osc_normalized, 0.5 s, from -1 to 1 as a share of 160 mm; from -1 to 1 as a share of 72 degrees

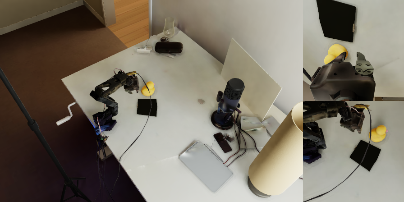R 163 44 78, 32 7 -95, -84 48 -25, 20. Camera -221 -714 1097, 33 51 -79, 84 -54 1

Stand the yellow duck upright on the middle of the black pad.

[0.232, 0.051, 0.054, 0.135, 0.112, -0.564, 0.33]
